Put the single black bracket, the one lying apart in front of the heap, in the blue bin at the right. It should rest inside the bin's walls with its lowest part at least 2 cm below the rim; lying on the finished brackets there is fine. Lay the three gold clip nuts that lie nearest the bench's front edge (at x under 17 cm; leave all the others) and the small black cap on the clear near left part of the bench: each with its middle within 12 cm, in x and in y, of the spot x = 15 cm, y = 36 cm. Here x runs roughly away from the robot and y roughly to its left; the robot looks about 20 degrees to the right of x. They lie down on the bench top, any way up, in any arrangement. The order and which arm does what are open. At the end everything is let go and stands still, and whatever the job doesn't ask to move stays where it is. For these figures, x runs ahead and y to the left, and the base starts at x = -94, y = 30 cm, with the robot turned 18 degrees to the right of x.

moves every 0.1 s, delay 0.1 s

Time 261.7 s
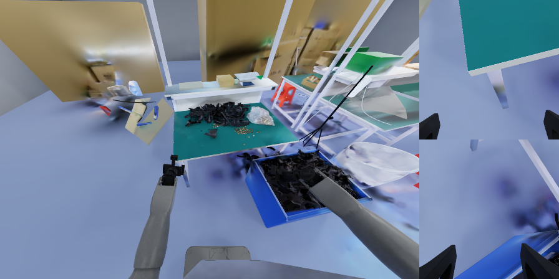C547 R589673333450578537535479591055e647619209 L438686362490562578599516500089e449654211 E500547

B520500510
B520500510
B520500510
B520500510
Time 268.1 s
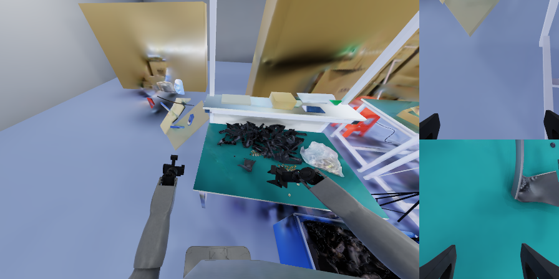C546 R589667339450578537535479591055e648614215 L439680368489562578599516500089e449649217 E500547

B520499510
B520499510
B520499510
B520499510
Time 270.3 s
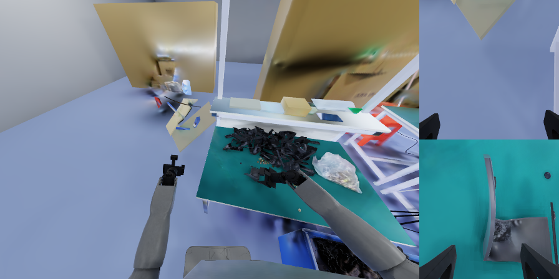C547 R580686336451578538534477591055e641628213 L440686360489562578599516501089e451655209 E500547

R481524518
R485518515
R489512511
R495504507501501500495
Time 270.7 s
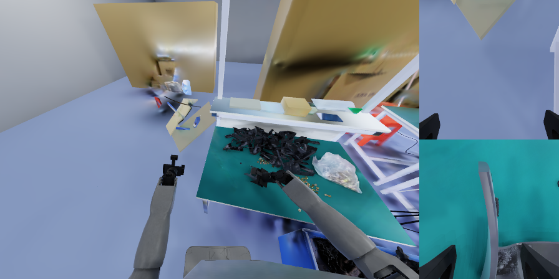C547 R573695341450578538534477591055e633634218 L440686360489562578599516501089e451655209 E500547

R498500504501501500495
R500500501501500499492
R501500501501500499492
R501500501500500500492
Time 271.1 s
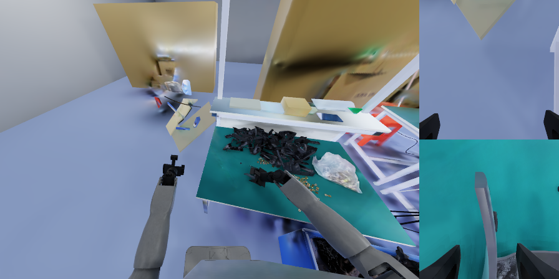C547 R572696342450577539534476591045e632635219 L440686360489562578599516501089e451655209 E500547

R500500501500500500492
R500499500500500500492
R501499501500500500492
R500500500500500500492
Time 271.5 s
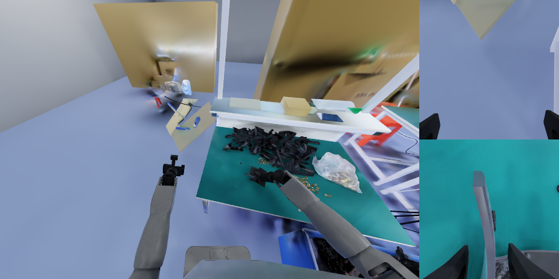C547 R572696343450577539534476591034e632635219 L440686360489562578599516501089e451655209 E500547

R500499500500500500492
R500499500500500500492
R500500500500500500492
R500500500500500500492
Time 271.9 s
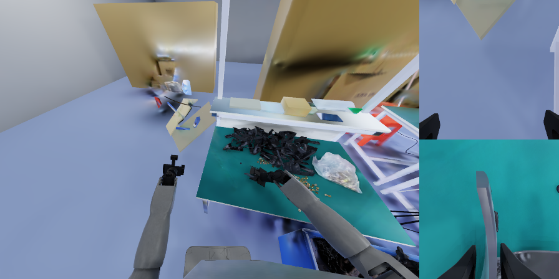C547 R572696343450577539534476591019e632635219 L440686360489562578599516501089e451655209 E500547

R500499500500500500493
R500500500500500500494
R500500500500500500495
R500500500500500500495
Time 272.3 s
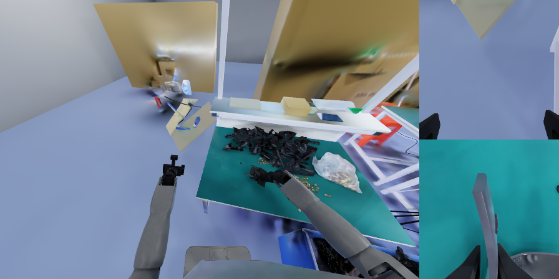C547 R572696343450577539534476591013e632635219 L440686360489562578599516501089e451655209 E500547

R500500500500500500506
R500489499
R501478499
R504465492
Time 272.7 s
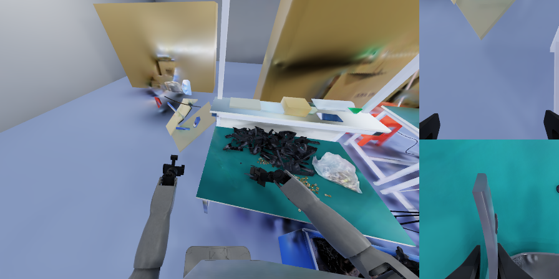C547 R571694342451578539534476591013e633634219 L440686360489562578599516501089e451655209 E500547

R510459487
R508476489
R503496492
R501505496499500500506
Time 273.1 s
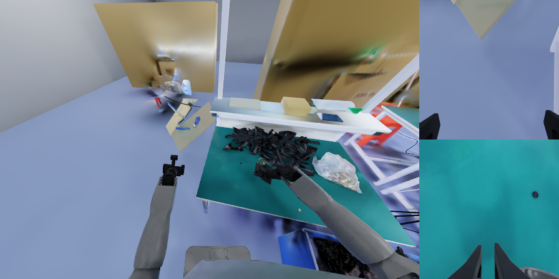C547 R575680341451577541535475590010e639630217 L440686360489562578599516501089e451655209 E500547

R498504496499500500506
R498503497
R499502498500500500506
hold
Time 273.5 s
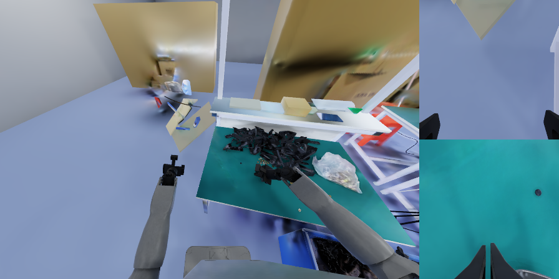C547 R575681340451577540535475590004e639630216 L440686360489562578599516501089e451655209 E500547

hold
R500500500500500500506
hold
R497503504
